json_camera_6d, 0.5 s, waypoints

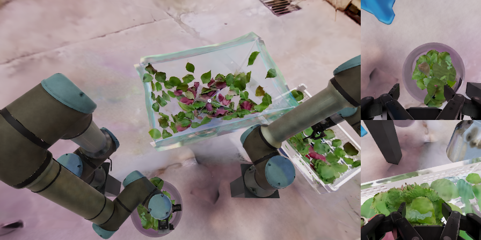R 715 75 1140, -51 49 70, -25 -87 43, 73. L -69 417 899, -1 45 89, -100 6 -5, 85. Camera 1363, 2 -45 -89
{"right": {"position": [0.715, 0.075, 1.140], "rotation": [-0.822, -0.040, -0.568, -0.253, -0.869, 0.426], "gripper": 0.073}, "left": {"position": [-0.069, 0.417, 0.899], "rotation": [0.074, 0.889, -0.452, -0.997, 0.060, -0.045], "gripper": 0.085}}

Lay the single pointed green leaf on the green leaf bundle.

{"right": {"position": [0.706, -0.125, 1.087], "rotation": [-0.842, 0.479, -0.249, -0.540, -0.743, 0.396], "gripper": 0.074}, "left": {"position": [-0.069, 0.417, 0.899], "rotation": [0.074, 0.889, -0.452, -0.997, 0.060, -0.045], "gripper": 0.085}}
